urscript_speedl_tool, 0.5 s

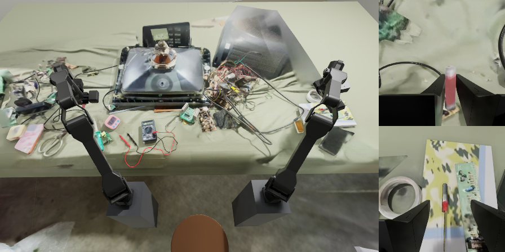R 707 779 645, 56 83 8, 13 2 -99, 50. L -551 798 651, -15 96 25, 98 12 14, 11. Camera 874, 0 84 54, 100 0 0

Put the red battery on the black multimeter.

speedl(in_tool([0.000, 0.000, 0.000, 0.00, 0.00, 0.00]), a=5) # right
rq_move(105) # right
speedl(in_tool([0.000, -0.002, -0.044, 0.01, 0.02, 0.00]), a=5) # left
rq_move(255) # left
